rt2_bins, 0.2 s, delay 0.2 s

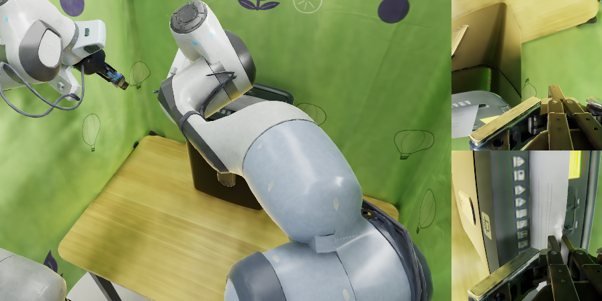R 591 57 461, 55 -1 -83, 83 0 55, 8. L 508 339 463, 50 -18 -85, 34 94 0, 0. Camera -84 -211 1001, 64 27 -72, 39 -92 0

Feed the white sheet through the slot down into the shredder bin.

0 128 128 121 128 131 128 255 128 128 128 128 128 128 254
